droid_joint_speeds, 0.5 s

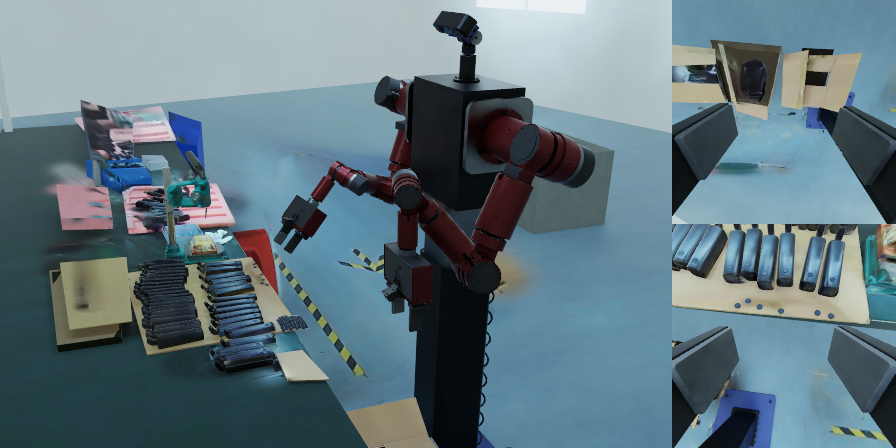R joints 113 -99 49 89 -15 -78 -145, 457 -239 91, 64 8 -76, 13 -99 0, 68. L joints -114 -89 106 -116 -10 140 -22, 371 442 164, -2 1 -100, 0 -100 -1, 78. Camera 982 1678 879, -32 -88 -34, -94 34 0

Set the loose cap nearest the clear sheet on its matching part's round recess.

[0.27, -0.16, -0.11, -0.71, -0.01, 0.52, 0.17, 0.62, 0.00, 0.00, 0.00, 0.00, 0.00, 0.00, 0.00, 0.00]
